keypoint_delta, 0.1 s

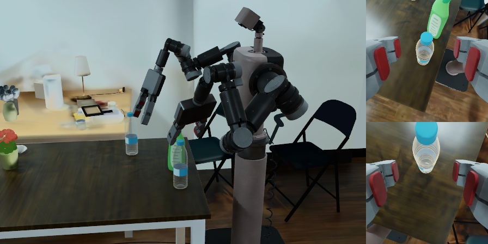R -227 706 1979, -37 91 -17, -43 0 90, 106. L 5 639 1564, -20 78 59, 91 -8 42, 106. Camera 896, 0 34 94, 100 0 0

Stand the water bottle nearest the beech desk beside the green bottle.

R492511496502501501501501500 L500500500
